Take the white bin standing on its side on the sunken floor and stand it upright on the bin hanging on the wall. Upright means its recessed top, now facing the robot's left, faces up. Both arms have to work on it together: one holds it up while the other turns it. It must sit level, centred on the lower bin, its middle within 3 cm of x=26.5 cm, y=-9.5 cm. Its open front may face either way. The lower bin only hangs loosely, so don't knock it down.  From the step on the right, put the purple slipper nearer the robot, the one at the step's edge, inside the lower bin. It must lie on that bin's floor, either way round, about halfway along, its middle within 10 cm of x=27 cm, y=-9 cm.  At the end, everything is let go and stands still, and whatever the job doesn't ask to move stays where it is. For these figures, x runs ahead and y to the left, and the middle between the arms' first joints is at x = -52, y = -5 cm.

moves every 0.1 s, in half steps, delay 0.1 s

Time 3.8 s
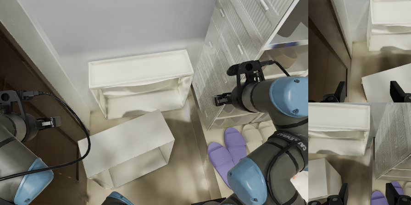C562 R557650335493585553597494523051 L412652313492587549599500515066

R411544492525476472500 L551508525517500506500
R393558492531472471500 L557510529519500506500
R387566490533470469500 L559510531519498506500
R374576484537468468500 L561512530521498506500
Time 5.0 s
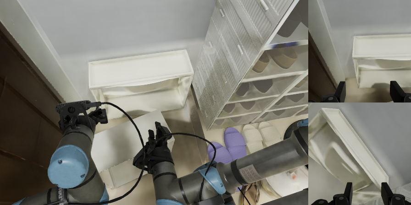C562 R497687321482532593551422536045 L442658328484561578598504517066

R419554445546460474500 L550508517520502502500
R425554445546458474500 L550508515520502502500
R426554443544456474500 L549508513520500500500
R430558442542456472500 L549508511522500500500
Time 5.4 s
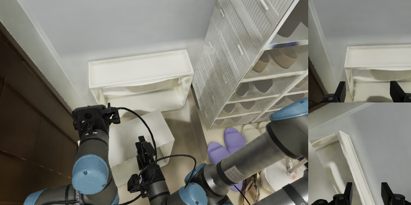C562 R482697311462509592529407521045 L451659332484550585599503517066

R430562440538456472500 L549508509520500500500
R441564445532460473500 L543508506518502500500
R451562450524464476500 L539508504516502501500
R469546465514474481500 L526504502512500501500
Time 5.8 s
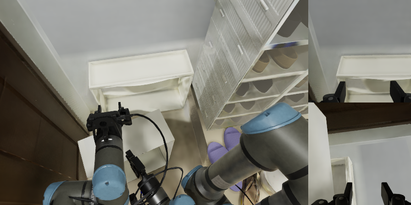C562 R470708301439497579509400503045 L460660333484538591599501517066

R477534474507482487500 L518504502508500501500
R489516487503492494500 L506502499
R493506495
hold
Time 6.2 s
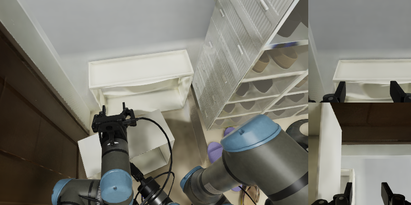C562 R467714297431499572501400499045 L463661333484534593599500516066

hold
hold
hold
R500508498
R500518498
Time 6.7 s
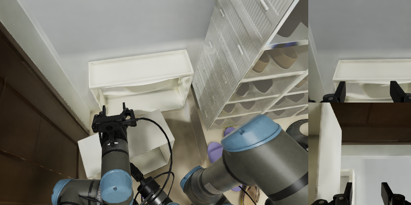C562 R466714297431499572501400499045 L463661333485534593599500516066

R502540498
R502554498
R500568502
R499570506
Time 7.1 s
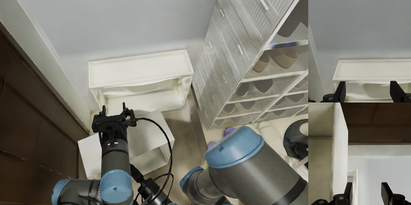C562 R466721296431499572501400499045 L463661333485534593599500516066

R498560522
R497546532
R492524547500500500490
R489512551500500500490
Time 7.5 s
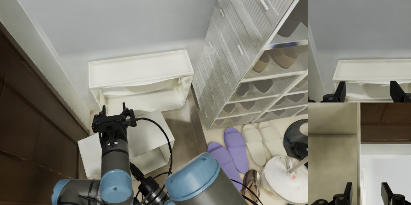C562 R466731300431499572501400499045 L463661333485534593599500516066

R489502553500500500491
R491502549
R493502535500500500465
R494502525500500500465
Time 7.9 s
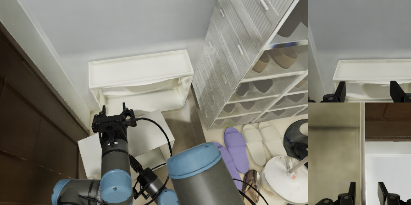C562 R464732309431498572501400499034 L463661333485534593599500516066

R497502510500500500466
R499500506500500500481
R500500500500500500493
R500498500500500500493
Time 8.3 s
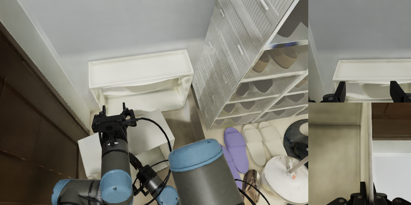C562 R463732312431499572501400499007 L463661333485534593599500516066

R500498500500500500493
hold
hold
hold
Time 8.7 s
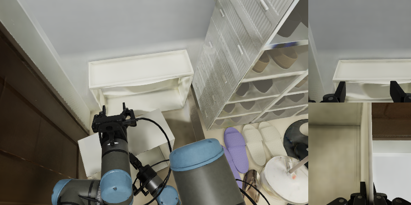C562 R463732312431499572500400499007 L463661333485534593599500516066

R500494502 L498500498
R502490504 L496500498
R507478507 L493500495504498502500
R509468511 L491500493
R516454519498502502493 L487498487506498501500
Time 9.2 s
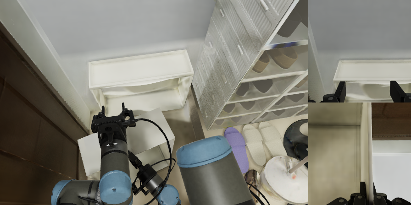C562 R464729312431499572501400499007 L462661333484533593599500517066

R520446524 L483498486506498501500
R525434534498504502493 L482498482508498501500
R528426540498504500493 L482500480510496501500
R535416549498508500493 L482500478510496501500
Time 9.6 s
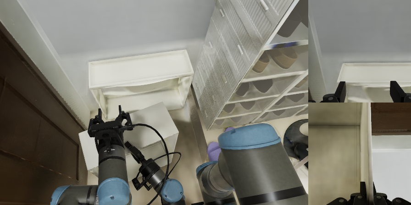C562 R468719317432499573501400500007 L459661330482528594598501518066

R539408555498508500493 L482502476510496503500
R542402564498510500493 L482504478508498503500
R542402566496510500493 L484506479508498503500
R543400568496510500493 L486508483508498501500
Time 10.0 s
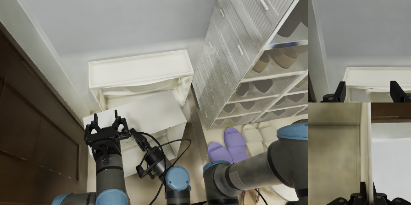C562 R475703328436500577501400501007 L456661326480522595598501520066

R543400568496510500493 L489508485508498501500
R541398569498510500493 L493508491508498501500
R536398567498510500493 L493510495506498501500
R534396567498510498493 L496512498
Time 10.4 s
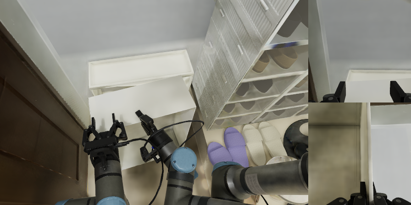C562 R482685340441502581501400503007 L454662323479517596598501521066

R532394567496508498493 L496512500504500502500
R530394563496508498493 L499514506
R528392564496508500493 L499516510504502500500
R524390560498506498493 L499516516
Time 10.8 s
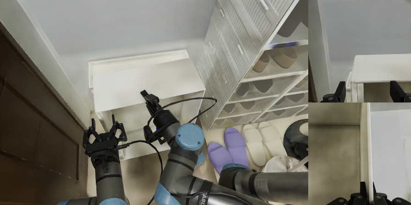C562 R488665352446504584500400505007 L453664323478514597598501522066

R522388560496506498493 L502518518
R517386555 L504520522500502500500
R513386553496506500493 L504520526
R509386549 L505520530502504500500
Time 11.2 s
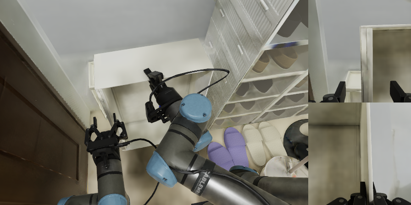C562 R492645363449507586499400507007 L454668327480514597598500521066

R506388548496504500493 L507524531
R504398542 L507524531500504500500
R501406536 L509524531
R499420528498500498493 L507522528
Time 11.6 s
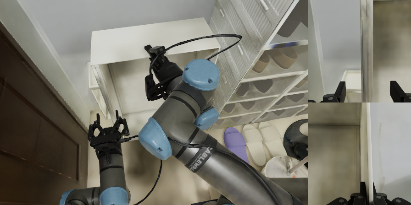C562 R493625371450508586499400509007 L455672332482513597598500519066

R498428524 L508520525500502498500
R498444518 L504518522
R497452514 L506514518500504498500
R499468508 L503510514
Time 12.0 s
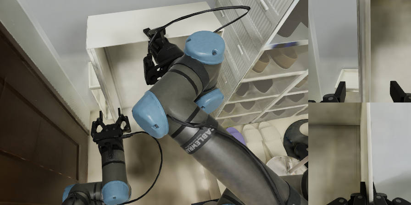C562 R493613375450510586499401510007 L456676336483514598598500517066

R499476506 L503506510
R500490504 L501504506
R500494502
hold
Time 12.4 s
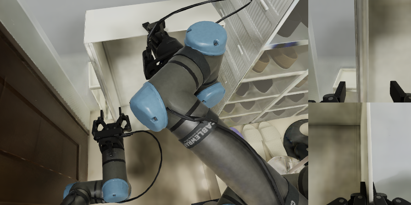C562 R492610376450510586499401510007 L456678338484514598599499516066

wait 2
L499500508500500500490
L497502514500500500490
L495506531500500500491
L494508543
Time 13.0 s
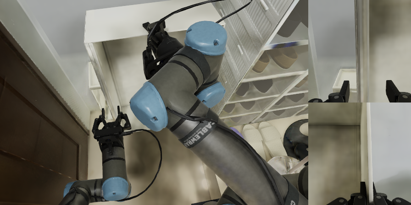C562 R492610376450510586498401510007 L456678339484514598599499516055

L491508557
L492508565
L490508563
L491508557
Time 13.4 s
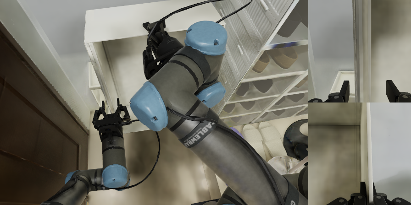C562 R492609376450510586499401510007 L455679350484514598599499516055

L494506539500500500460
L496504526500500500460
L499502510500500500460
L498500504500500500464
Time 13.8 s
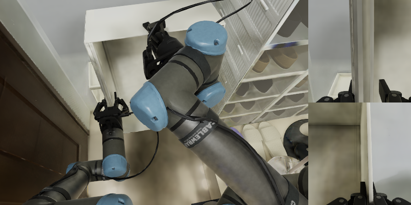C562 R492609376450510586499401510007 L453680356484514598599499516028

L500500502500500500481
L500500502500500500488
L500500500500500500488
L500500500500500500488
hold
R504498500498500504493 L496492498500500504490
R508494499499500506493 L490484499499500506490
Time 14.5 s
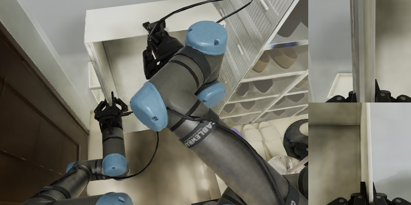C562 R493609376450510586499401510007 L453680357484514598599500517013

R520486496499502516493 L480462496499502516490
R526482494500502520493 L473448494498502520490
R539476488497504532493 L465422491499504532490
R547476488497504536493 L461410490497504536490
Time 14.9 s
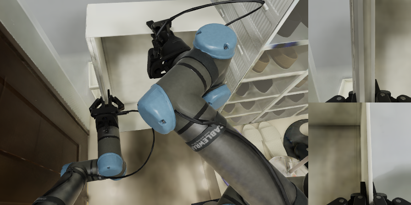C562 R496607375450505587509401511007 L450673356483513598598510515013

R555480485496504545493 L459394488498504544490
R559486484496504545493 L464390485496504547490
R567494484496504547493 L479388486496504549490
R573502485496504547493 L489390487496504547490
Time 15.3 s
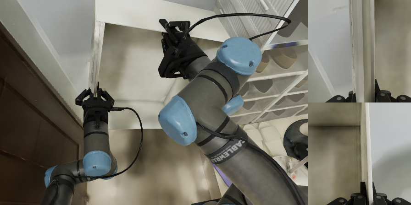C562 R506603372453494588535407513007 L443655354483511598592537512013

R581512486496504547493 L509396491498504546490
R585518488496504547493 L519396492498504546490
R592528491496504547493 L538400496498502548490
R594532495496502549493 L546402498498502548490
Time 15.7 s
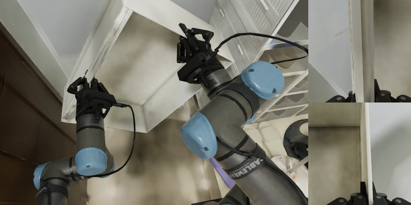C562 R520605370458483589561422514007 L445636352483507598578562509013

R592542499496502547493 L557408503498502546490
R588546500496502547493 L561410504496502547490
R585554502496502547493 L569416506496500547490
R583562502496502547493 L575420507498502548490
